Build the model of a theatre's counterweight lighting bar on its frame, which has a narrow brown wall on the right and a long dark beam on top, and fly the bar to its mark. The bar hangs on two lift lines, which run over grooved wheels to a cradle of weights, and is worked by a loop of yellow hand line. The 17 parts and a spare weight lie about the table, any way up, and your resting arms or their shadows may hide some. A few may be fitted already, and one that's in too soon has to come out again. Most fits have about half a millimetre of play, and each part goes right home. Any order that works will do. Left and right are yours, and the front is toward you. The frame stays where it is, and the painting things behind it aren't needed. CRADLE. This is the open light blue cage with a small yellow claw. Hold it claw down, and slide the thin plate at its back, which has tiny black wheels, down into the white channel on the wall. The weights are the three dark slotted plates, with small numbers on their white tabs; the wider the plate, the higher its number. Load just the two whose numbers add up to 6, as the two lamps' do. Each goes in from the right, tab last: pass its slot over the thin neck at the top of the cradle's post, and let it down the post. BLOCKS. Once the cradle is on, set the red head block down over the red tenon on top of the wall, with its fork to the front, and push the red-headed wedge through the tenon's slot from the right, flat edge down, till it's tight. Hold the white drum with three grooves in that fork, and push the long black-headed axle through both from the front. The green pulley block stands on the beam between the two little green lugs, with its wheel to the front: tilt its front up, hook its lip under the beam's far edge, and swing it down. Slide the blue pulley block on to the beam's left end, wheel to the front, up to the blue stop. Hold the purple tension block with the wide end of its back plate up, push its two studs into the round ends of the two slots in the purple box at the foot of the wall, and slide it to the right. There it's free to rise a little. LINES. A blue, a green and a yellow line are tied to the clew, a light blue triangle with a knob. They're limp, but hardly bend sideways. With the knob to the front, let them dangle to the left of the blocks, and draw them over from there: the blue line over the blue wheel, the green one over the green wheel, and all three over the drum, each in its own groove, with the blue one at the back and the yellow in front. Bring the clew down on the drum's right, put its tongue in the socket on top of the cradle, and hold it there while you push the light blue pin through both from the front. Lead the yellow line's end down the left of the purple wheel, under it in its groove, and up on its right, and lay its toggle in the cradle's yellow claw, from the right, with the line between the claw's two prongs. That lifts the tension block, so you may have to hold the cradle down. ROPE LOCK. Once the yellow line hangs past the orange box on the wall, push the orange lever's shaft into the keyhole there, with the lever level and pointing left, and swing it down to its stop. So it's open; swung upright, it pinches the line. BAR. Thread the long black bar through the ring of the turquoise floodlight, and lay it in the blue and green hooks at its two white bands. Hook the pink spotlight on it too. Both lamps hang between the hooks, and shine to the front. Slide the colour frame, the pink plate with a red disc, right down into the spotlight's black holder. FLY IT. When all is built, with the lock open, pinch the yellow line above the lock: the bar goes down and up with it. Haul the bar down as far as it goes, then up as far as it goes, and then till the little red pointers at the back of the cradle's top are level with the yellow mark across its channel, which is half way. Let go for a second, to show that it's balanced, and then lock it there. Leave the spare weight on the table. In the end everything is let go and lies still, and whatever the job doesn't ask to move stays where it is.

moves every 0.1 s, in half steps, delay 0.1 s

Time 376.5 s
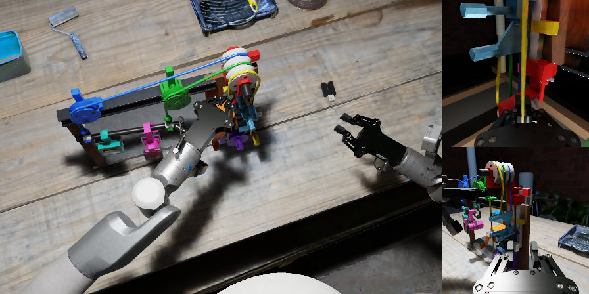C567 R566694347415483550550500586023e646664252 L509680357556500583417500556005e415697249

L498484501
L498486501
L498486501
L498488501
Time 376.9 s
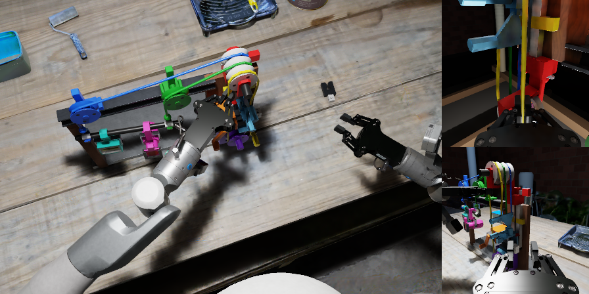C567 R566694347415483550550500586023e646664252 L509678357556500583417500556005e415696249

L499492502
L499496502
hold
hold
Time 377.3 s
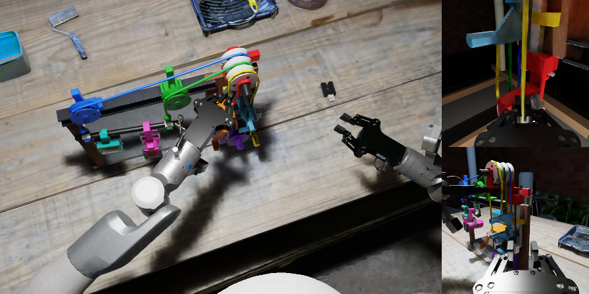C567 R566694347415483550550500586023e646664252 L509678357556499583417500556005e415697249

hold
L498516501
L498534501
L498548501
L498548501
L498540499
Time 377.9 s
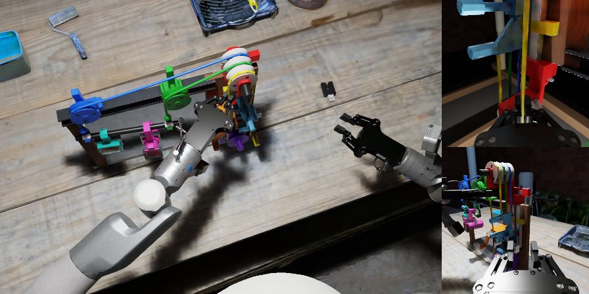C567 R566694347415483550550500586023e646664252 L509682357556497583417499556005e415698249

L498538499
L498532499
L498530499
L498528499
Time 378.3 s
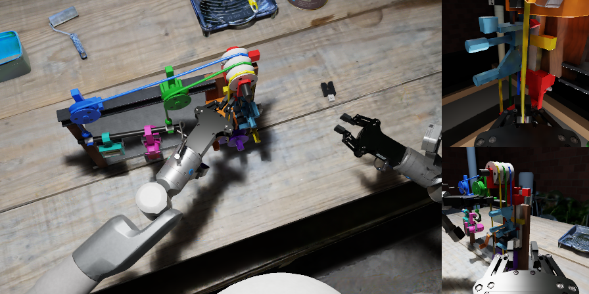C567 R566694347415483550550500586023e646664252 L509686357556498583417500556005e416700248

L498526499
L498524499
L498524499
L498524499
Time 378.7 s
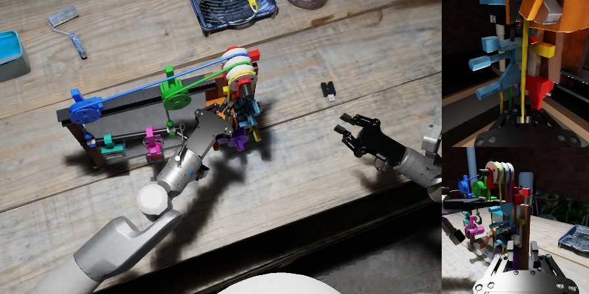C567 R566694347415483550550500586023e646664252 L509689357556498583417500556005e416700247

L498520499
L498516499
L498512499
L498512499
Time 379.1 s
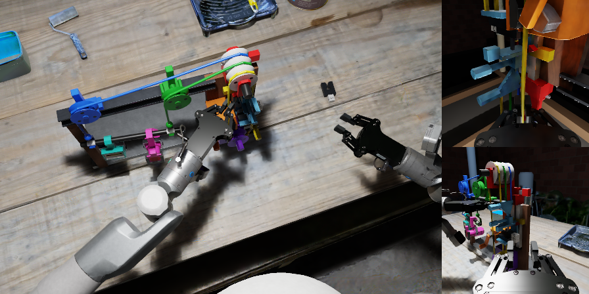C567 R566694347415483550550500586023e646664252 L509690357556498583417500556005e416701247

L498510499
L500506500
hold
hold
